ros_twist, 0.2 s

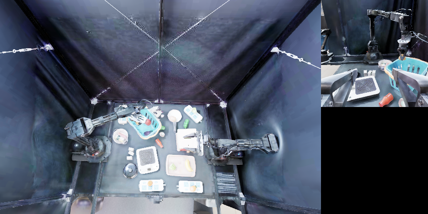R 5 -170 285, 2 100 -2, 100 -2 -3, 62. L 180 153 166, 5 -7 -100, 42 91 -4, 36. Camera -223 3 1253, 44 -1 -90, 2 -100 2

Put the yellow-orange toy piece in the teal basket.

right_twist: {linear: {x: 0.000, y: 0.000, z: 0.000}, angular: {x: 0.00, y: 0.00, z: 0.00}}
right_gripper: {position: 0.062}
left_twist: {linear: {x: -0.002, y: -0.062, z: -0.057}, angular: {x: -0.02, y: -0.02, z: -0.19}}
left_gripper: {position: 0.031}
